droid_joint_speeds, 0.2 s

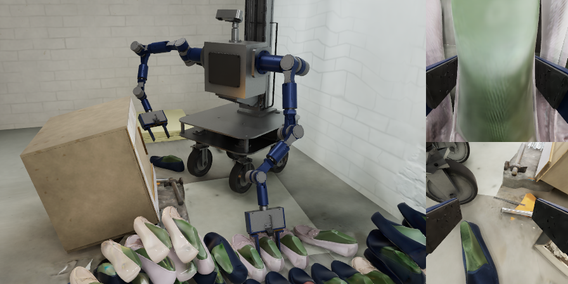R joints -36 15 -21 -98 -17 -29 53, 232 -360 232, 18 74 -65, 97 -25 -1, 86. L joints -107 -75 117 -47 2 52 -83, 479 576 24, 20 32 -93, 85 -53 0, 78. Camera 1574 1257 960, -70 -63 -34, -67 74 0

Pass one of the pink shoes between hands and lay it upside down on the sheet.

[0.00, 0.00, 0.00, 0.00, 0.00, 0.00, 0.00, 0.00, -0.01, -0.02, 0.00, 0.02, 0.04, -0.02, -0.03, 0.56]
